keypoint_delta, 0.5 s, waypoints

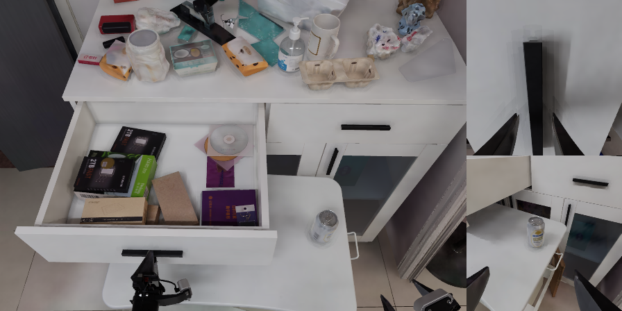R 384 866 239, -36 26 89, 93 0 38, 88. L -197 868 317, 1 4 100, 1 100 -4, 36. Camera 1076, 0 81 59, 100 0 0

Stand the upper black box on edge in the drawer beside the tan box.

R500500500 L493453467512524493485519503
